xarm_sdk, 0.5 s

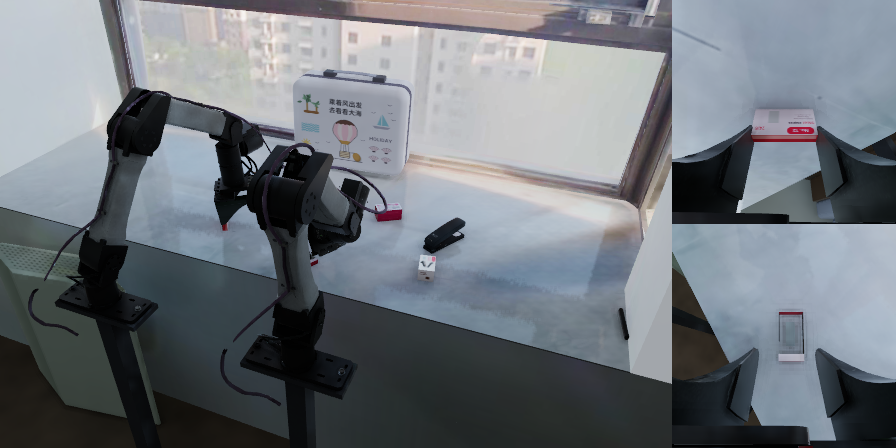R 291 -121 54, 43 75 -51, 86 -51 -2, 64. L 377 156 35, 3 -6 -100, -88 -48 1, 67. Camera -645 -562 794, 78 31 -55, 37 -93 0
right.set_servo_cartesian([290.6, -120.9, 53.6, -178.0, -59.1, 57.9])
right.set_gripper_position(623)
left.set_servo_cartesian([376.7, 155.7, 35.2, 179.6, -3.9, -61.1])
left.set_gripper_position(651)

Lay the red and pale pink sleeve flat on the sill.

right.set_servo_cartesian([295.5, -120.2, 27.4, -178.0, -59.1, 57.9])
right.set_gripper_position(631)
left.set_servo_cartesian([374.9, 145.0, 69.2, 181.4, -10.0, -59.0])
left.set_gripper_position(627)
